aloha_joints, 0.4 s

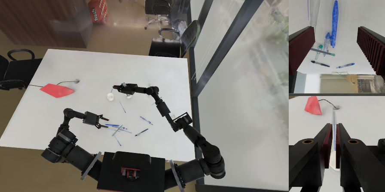R joints -34 99 86 -55 53 52 -35, 590 264 239, 28 85 -45, 91 -39 -16, 5. L joints 85 90 -109 -112 -57 97 -119, 320 313 36, 7 -68 -73, 99 10 0, 59. Camera -91 -42 1367, 48 3 -88, 10 -99 2
[1.490, 1.578, -1.905, -1.955, -0.998, 1.688, -2.070, 0.69, -0.596, 1.728, 1.505, -0.969, 0.921, 0.899, -0.609, 0.06]

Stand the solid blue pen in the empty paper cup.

[1.491, 1.580, -1.904, -1.954, -0.997, 1.686, -2.069, 0.24, -0.596, 1.728, 1.505, -0.969, 0.921, 0.899, -0.609, 0.00]
